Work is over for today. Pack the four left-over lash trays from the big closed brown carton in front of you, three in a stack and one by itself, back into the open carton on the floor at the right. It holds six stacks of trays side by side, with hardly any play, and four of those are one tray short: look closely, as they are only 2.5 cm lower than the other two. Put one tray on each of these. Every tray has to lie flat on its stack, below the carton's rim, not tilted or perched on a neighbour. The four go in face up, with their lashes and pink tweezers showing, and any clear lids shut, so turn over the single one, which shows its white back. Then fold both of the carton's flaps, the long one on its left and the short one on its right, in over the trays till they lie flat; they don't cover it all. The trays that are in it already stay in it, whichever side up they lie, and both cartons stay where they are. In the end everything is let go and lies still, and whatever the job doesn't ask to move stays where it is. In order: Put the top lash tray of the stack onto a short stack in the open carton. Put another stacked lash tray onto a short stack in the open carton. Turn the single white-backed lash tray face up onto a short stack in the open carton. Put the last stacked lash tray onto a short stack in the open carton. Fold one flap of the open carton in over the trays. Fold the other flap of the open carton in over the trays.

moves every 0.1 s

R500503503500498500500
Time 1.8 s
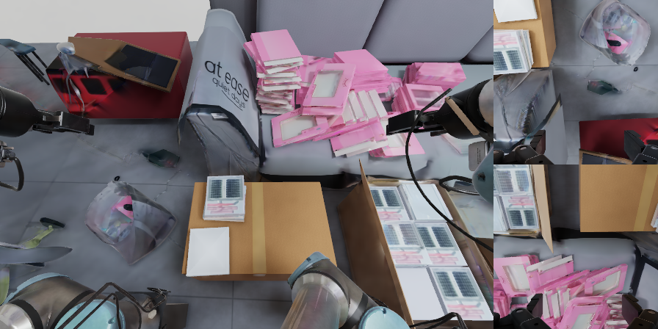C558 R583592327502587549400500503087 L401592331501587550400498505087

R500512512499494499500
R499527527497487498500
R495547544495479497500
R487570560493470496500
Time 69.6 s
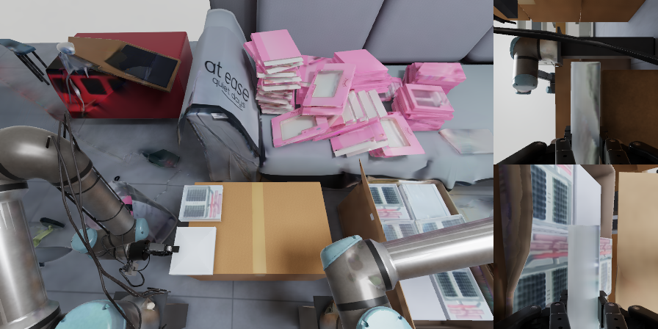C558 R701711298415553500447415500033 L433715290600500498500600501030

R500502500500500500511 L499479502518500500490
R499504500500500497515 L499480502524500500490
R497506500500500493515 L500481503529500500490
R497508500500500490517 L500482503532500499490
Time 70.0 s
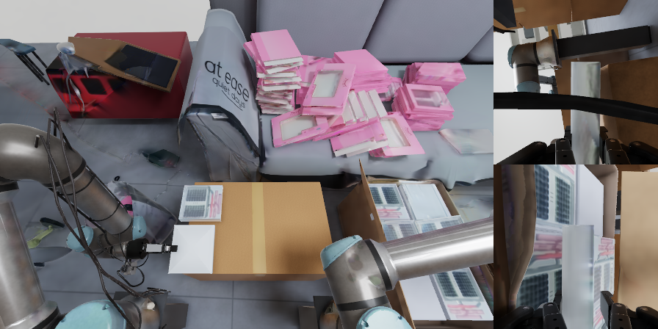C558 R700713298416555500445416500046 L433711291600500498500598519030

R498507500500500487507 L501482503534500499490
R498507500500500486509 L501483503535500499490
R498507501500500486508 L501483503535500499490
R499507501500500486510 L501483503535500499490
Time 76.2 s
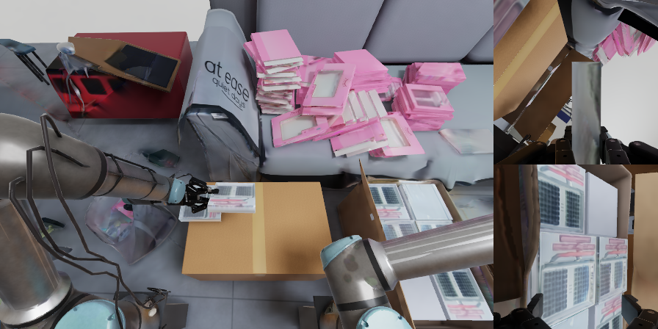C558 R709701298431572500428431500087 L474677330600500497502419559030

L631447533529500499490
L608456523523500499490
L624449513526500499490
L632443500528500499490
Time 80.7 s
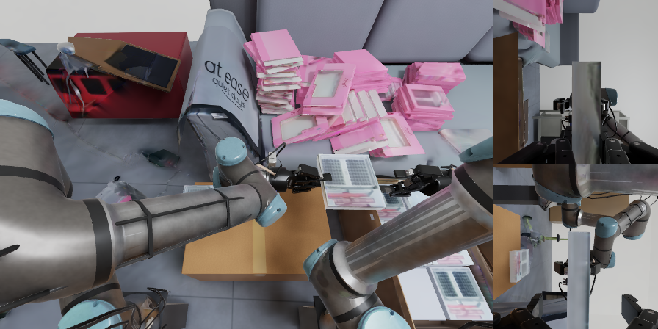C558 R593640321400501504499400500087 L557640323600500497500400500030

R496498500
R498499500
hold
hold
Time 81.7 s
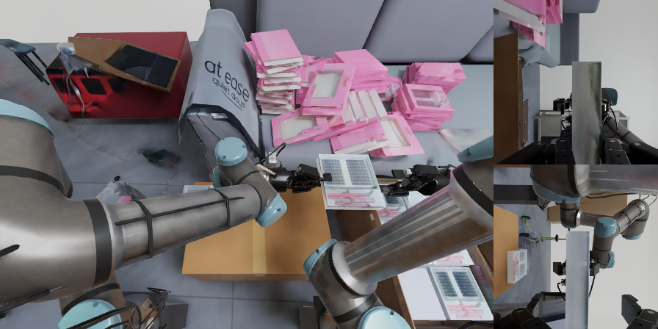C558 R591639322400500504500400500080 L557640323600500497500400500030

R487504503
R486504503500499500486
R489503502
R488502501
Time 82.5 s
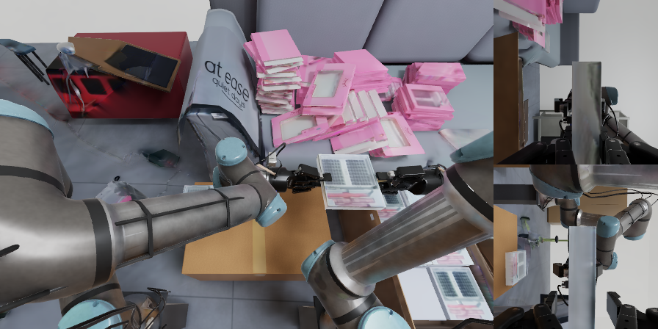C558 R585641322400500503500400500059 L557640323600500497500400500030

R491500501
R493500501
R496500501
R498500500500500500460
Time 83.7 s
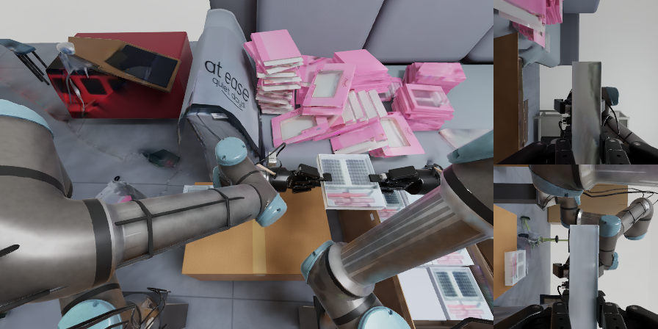C558 R583641323400500503500400500030 L557640323600500497500400500034

L500499500500500500540
R505496500 L497496500500500500540
R509493499 L494492500500500500534
R513489499 L491489500500500500519
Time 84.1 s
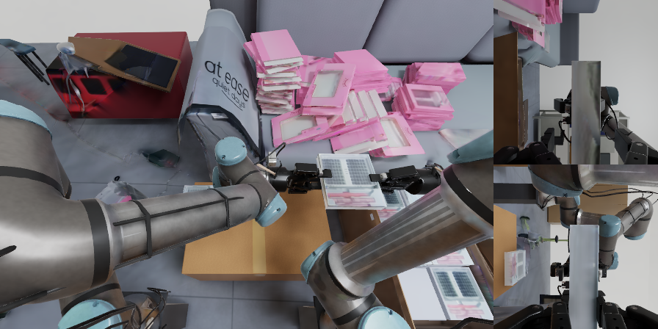C558 R584640323400500503500400500030 L556639323600500497500400500074

R517487499 L488487500500500500517
R514490499 L490490500500500500509
R510493499 L492493500
R507496500 L495496500
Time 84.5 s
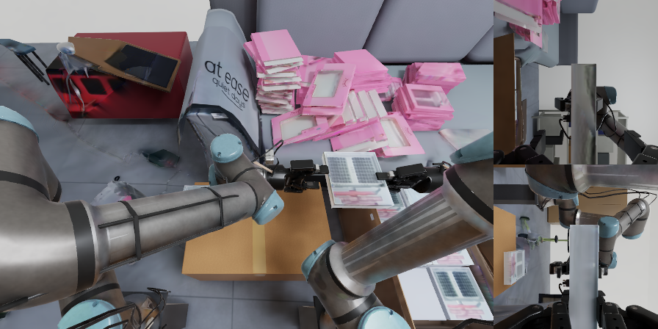C558 R587637322400500503500400500030 L554636323600500497500400500087

R504498500 L497499500
R503499500
hold
hold
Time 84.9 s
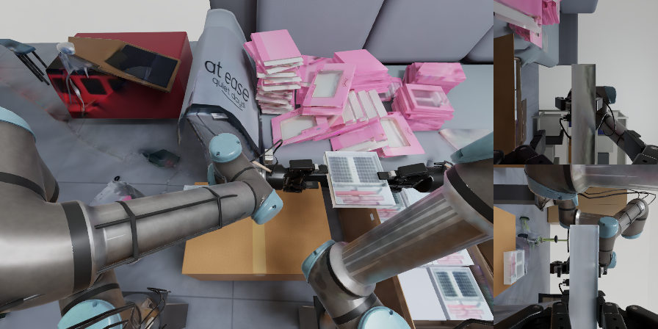C558 R588637323400500503500400500030 L554636323600500497500400500087

hold
hold
R511505495501500498490
R542519480503500495490
R586539456505500489490
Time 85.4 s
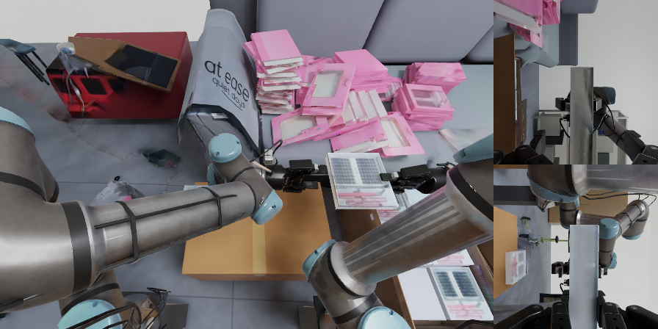C558 R591638321400501503499400499030 L553636323600500497500400500087

R632563423505499483490
R616556430504499485490
R587543444503499488490
R603554420501499485490
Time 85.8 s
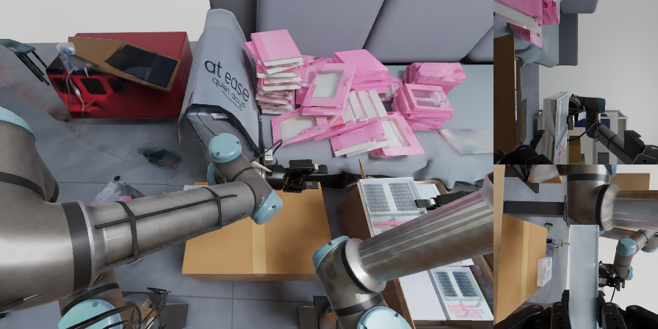C558 R618651306401513502487401495030 L553636323600500497500400500087

R577542437501500488490
R606560400499500483490
R582547418499500487490
R597558390496500484490
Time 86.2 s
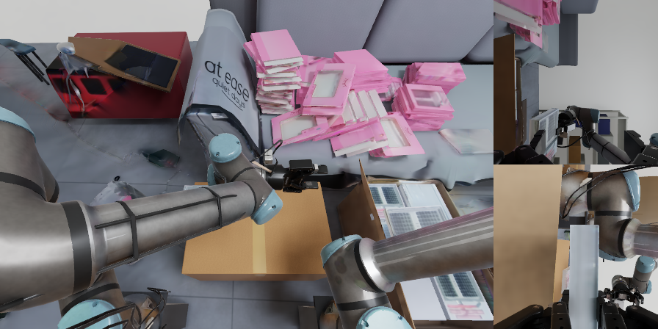C558 R640663286403524502476403495030 L554636323600500497500400500087

R572544414497500488490
R574548401495500487490
R560540413495500489490
R544530434496500492490
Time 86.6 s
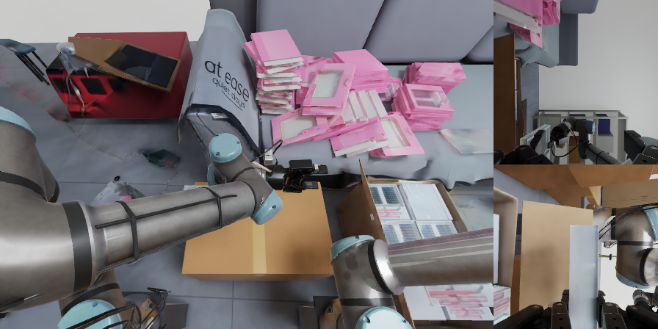C558 R658674264406534501466406498030 L554636323600500497500400500087

R528520456497500495490
R515511476498500497490
R507506488
R503503495
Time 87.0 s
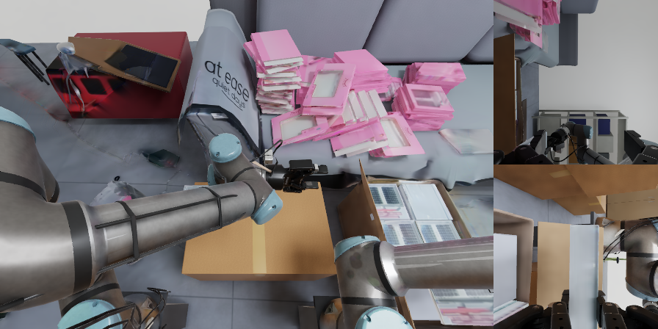C558 R663678256407537500463407500030 L554636323600500497500400500087

R501501498
hold
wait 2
L497501503499500500500
L489507512496500500500
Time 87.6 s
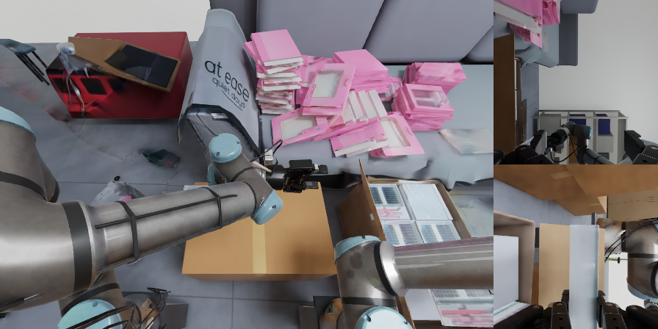C558 R663678255407538500462407501030 L553636323600500497500400500087

L476515526492500500500
L459526543487500500500
L439537558481500500500
L417548569476500500500
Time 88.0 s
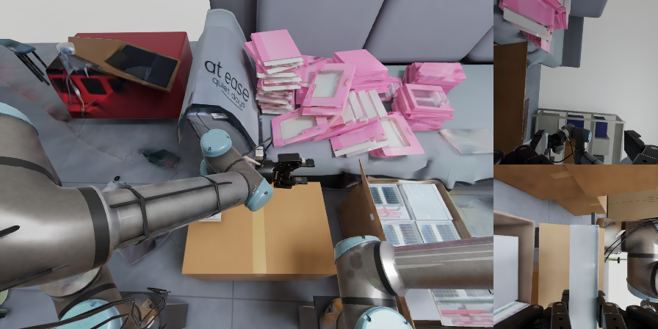C558 R663678256407538500462407501030 L545642332600500497500400510087

L394558575472500500500
L411548558477500500500
L394554556475500501500
L377560550472500501500
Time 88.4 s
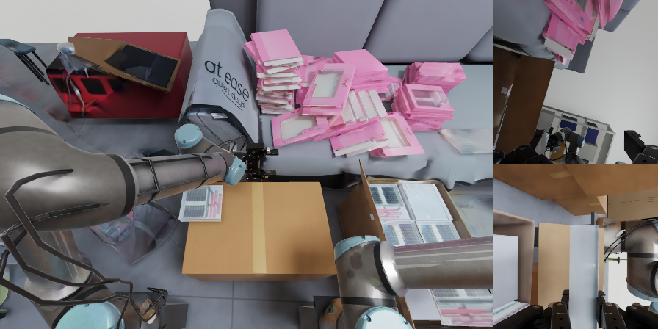C558 R663678256407537500463407501030 L522654348600500497501405531087

L398549538477500501500
L378557533474500501500
L408543521481500500500
L387552516477500500500
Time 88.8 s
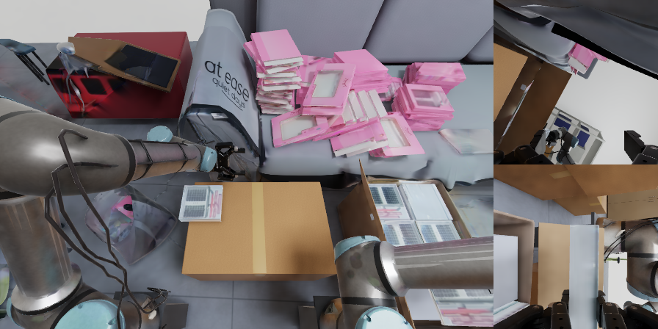C558 R663678256407537500463407501030 L496667356600500497501413549087

L369560506473500501500
L391550502478500501500
L377556492475500501500
L372559480474500501500
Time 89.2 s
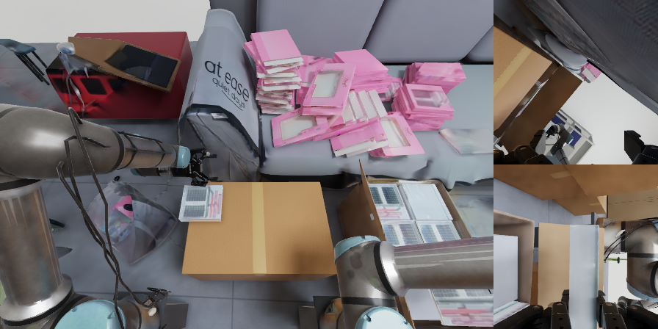C558 R663678256407537500463407501030 L467680357600500497502424565087

L398547481479499500500
L394550471478499500500
L398549464479500501500
L402548460479500501500
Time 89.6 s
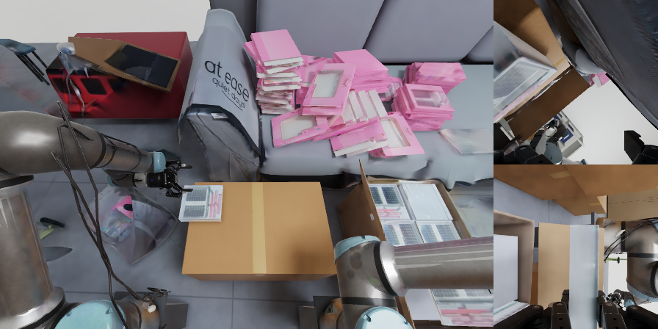C558 R663678256407537500463407501030 L441692352600500498502438578087

L414544459481500501500
L434534466485500501500
L457523476490500500500
L475514486494500500500
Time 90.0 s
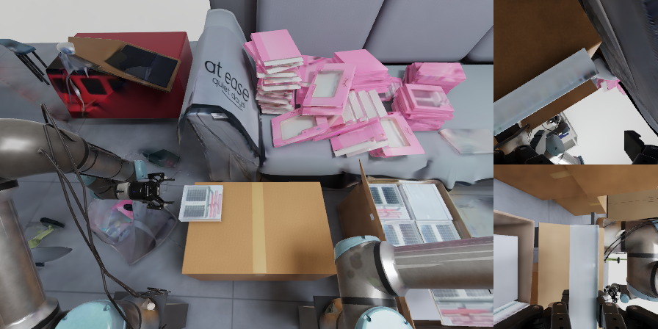C558 R663678256407537500463407501030 L424700343600500498502449586087

L487507492
L494504496
L497502498
hold
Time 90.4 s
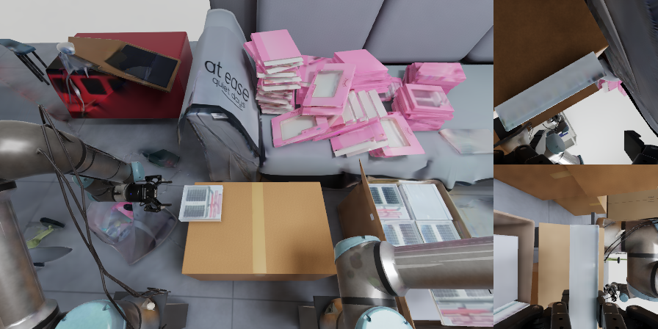C558 R663678256407537500463407501030 L422702342600500498502450587087

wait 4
R500506500
R500512500
R501518499
R500521499
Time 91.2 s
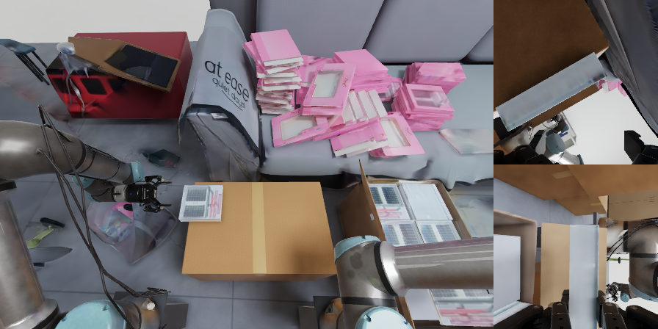C558 R663680256407538500462407501030 L422702342600500498502450587087

R500523499
R500524499
R500525499
R499525499
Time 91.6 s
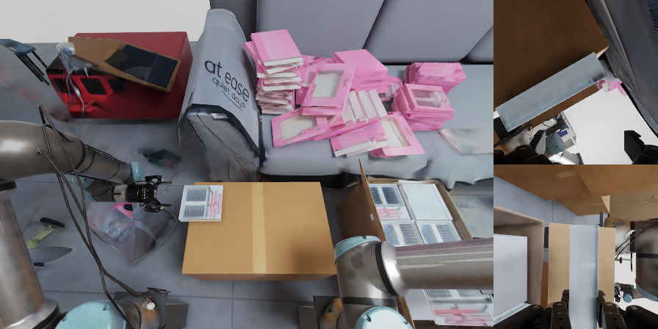C558 R663686255407538500462407501030 L422702342600500498502450587087

R499525499
R499525499
R499525499
R500525499
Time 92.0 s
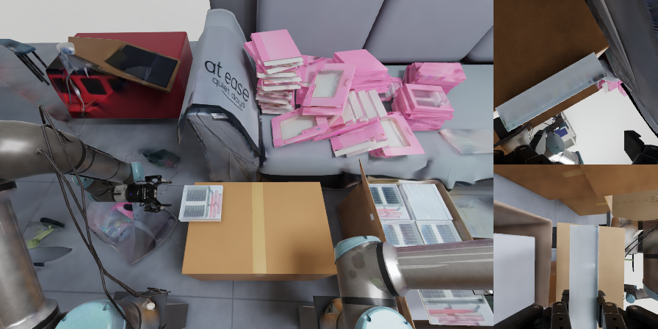C558 R663691255407538500462407501030 L422702342600500498502450587087

R500525499
R500524499
R500524499 L501504501508502499500
R499524499 L501507502516504497500
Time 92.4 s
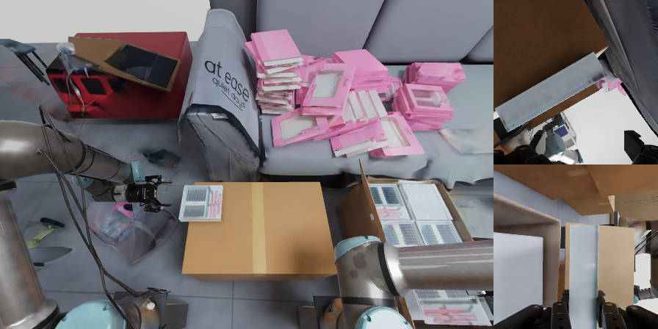C558 R664697255407538500462407501030 L422702342600500497502449586087

R499525499 L502511503524507496500
R499525500 L502515503528508495500
R499525500 L503516503531509494500
R500525500 L503517503532509494500
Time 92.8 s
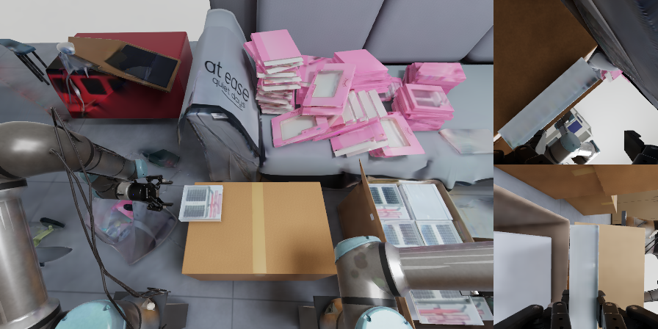C558 R664703255407538500462407501030 L422705343600497491505431572087

R500525500 L503518503532510493500
R500525500 L503518503532510493500
R500524500 L503518504533510493500
R500524500 L502518504533510493500
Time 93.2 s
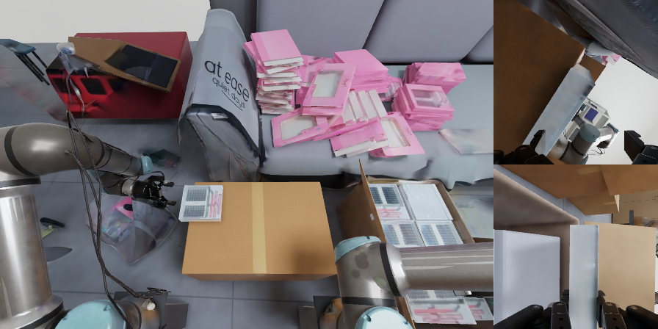C558 R663709255407537500463407501030 L423709344598496482506414551087

R500523500 L502518504533510494500
R500521500 L502518503533509494500
R500518500 L503518503533509494500
R500515500 L503518503533509494500
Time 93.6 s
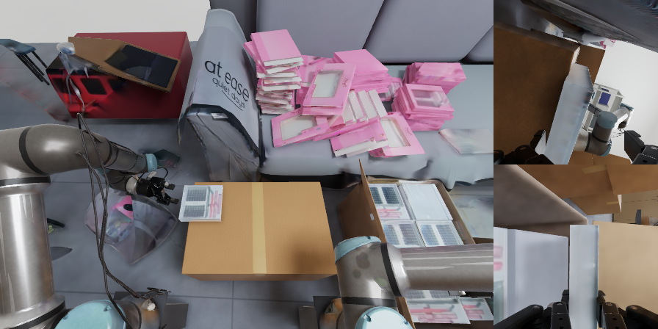C558 R663714255407537500463407501030 L424713344596497473504403525087

R500511500 L505517502528509494480
R500507500 L507516501524508495480
R500504500501500500514 L511514498517505496480
R500502500501500500511 L515511496511503498490
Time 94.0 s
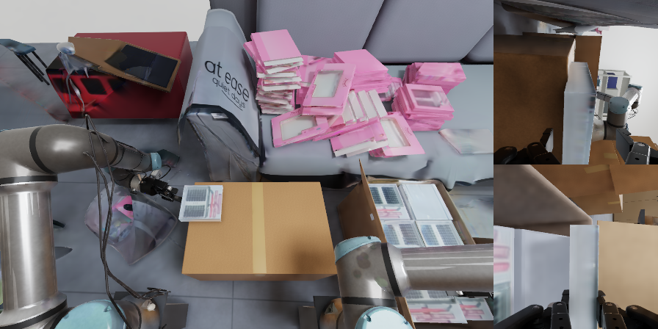C558 R663716255407537500463407500030 L425716345594499467501400504070

R497504500500500496516 L517508494506502499495
R494507500500500491516 L518505493
R492510500500500487519 L519503493
R492511500500500484510 L519501493
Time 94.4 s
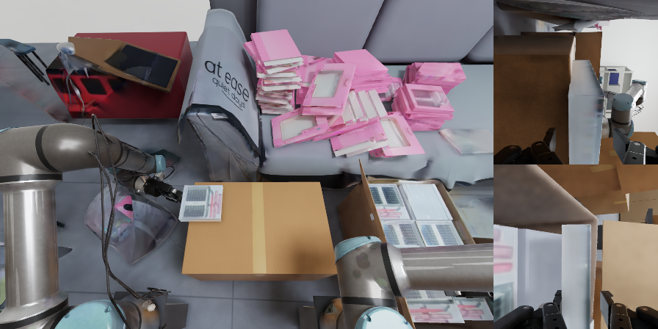C558 R662718255410543500457410500046 L430718343594500465500400500067

R492513500500500482513 L514500495
R492513500500500482512 L510500496
R492513500500500482513 L505500498500500500460
R493513500500500482512 L503500499500500500460
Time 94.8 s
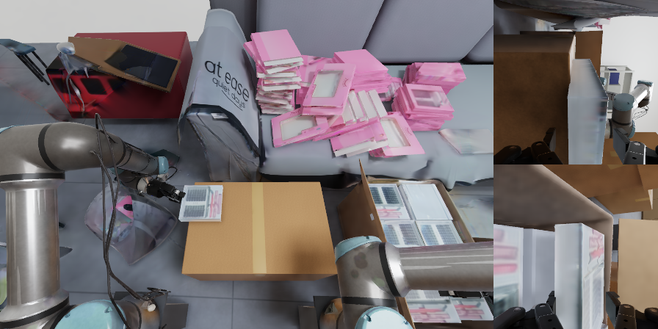C558 R661722255417555500445417500058 L432718342594500465500400500067

R497510501500500486506 L501500500500500500460
R502507501500500490505
R507504501500500494500 L500499500500500500460
R511501500500500497500 L500499500500500500462
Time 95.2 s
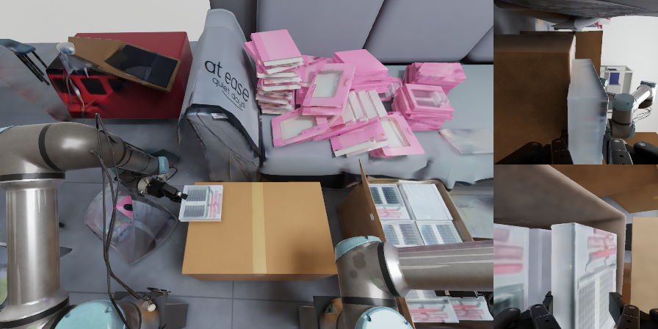C558 R661724255422563500437422500064 L432718342594500465500400500037

R513500500 L499493500500500500463
R515499500 L498488500500500500463
R514499501 L498483498498499500490
R514499501 L498480497496499501490
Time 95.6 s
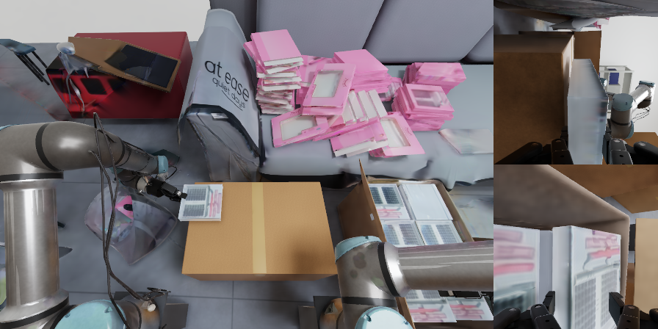C558 R664724254423564500436423500063 L432715342594500465500400500037

R511499501 L498480493490498502490
R507499501 L499481491486497503490
R506493501 L500482488481496504490
R505487501 L500483485477495505490
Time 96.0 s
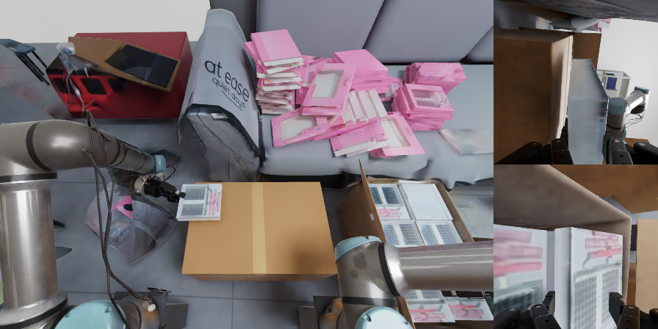C558 R666724254423564500436423500063 L432711340595499467502401510037

R505482501500500500524 L501483484475494506490
R505478501500500499524 L501483483474494506490
R505476501500500499524 L501483482473494507490
R503475501500500499524 L501484482473494506490
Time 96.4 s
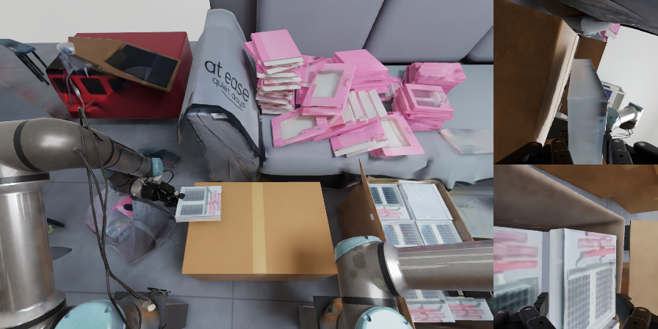C558 R667720254423564500436423500083 L433707336596497472506405531037

R502475501500500500510 L501484482473494506490
R501475501 L501484482473494506490
R501475501 L501483483474494506490
R501475501 L501483483474495506490
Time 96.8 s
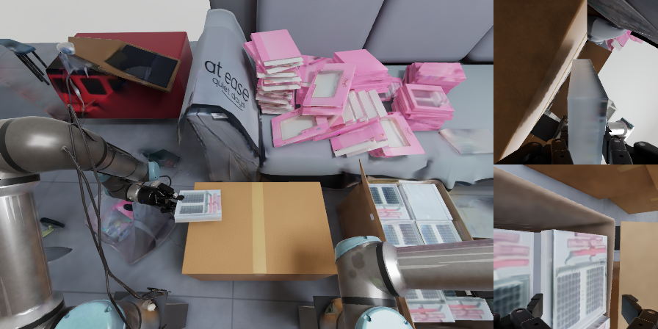C558 R668715254423564500436423500087 L433703332597497478509415552037

R501475501 L501483483474495506490
R500475501 L501484483474495506490
R500476501 L501485482473494506490
R500476501 L501486482473494507490
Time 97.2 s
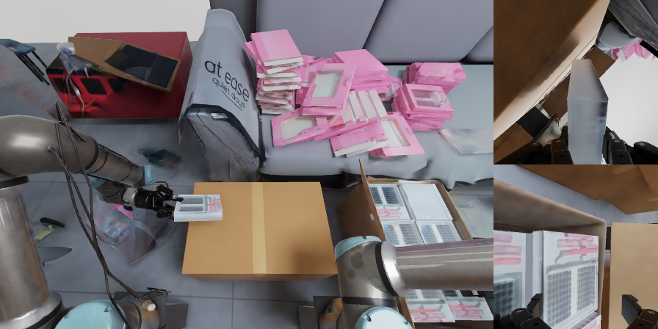C558 R668709254423564500436423500087 L433699328598497483510428569037

R500476501 L501487482473494507490
R500475501 L502487482473494507490
R500475501 L501486486479495505490
R500476501 L501484491485497503490
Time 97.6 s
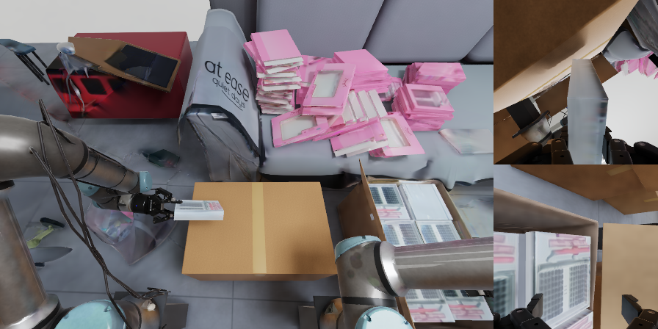C558 R668704254423564500436423500087 L434695324599500488510445583037

R500481501 L500487495491498502490
R500487501 L500491497496499501490
R500491501 L500494499
R500495501 L499497499
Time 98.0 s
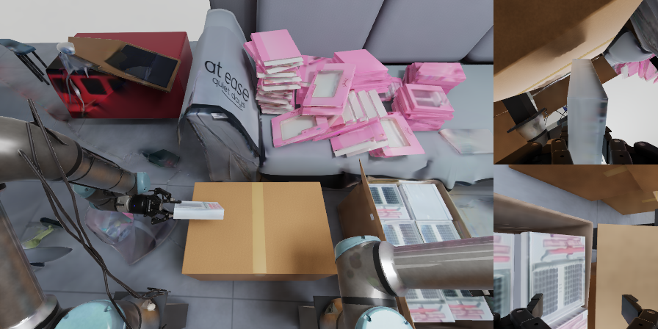C558 R668701254423564500436423500087 L434693323599500489510450586037

R500496501
hold
hold
hold
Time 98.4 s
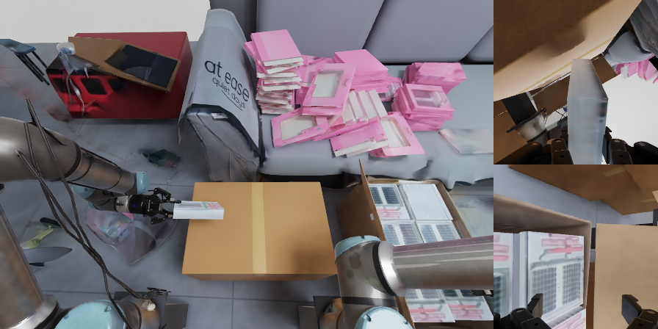C558 R668700255423564500436423500087 L434692323599500489510450586037

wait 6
L503500502
L509497507501499499490
L518493514503498499490
L530488522506497499490
L544483530509496499490
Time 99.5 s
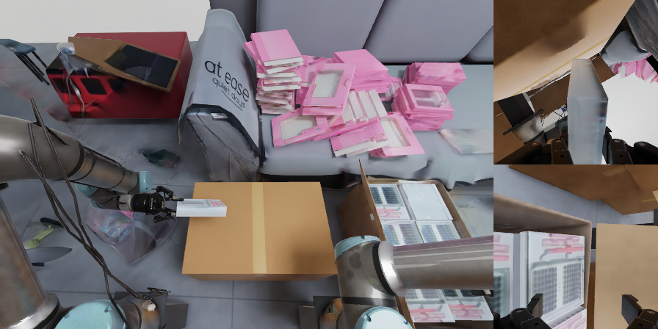C558 R668700255423564500436423500087 L437691325600500490508448585037

L557477537512495499490
L571473541515494499490
L584468543517493499490
L595464543519492499490
